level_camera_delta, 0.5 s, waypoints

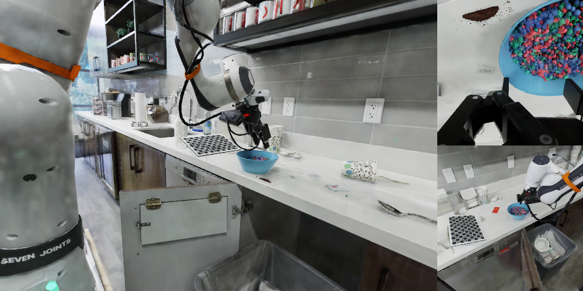R 175 169 827, 41 89 19, -38 -3 92, 65. Camera 290, 1 21 98, 100 -3 0

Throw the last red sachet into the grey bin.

R517501574501499492499
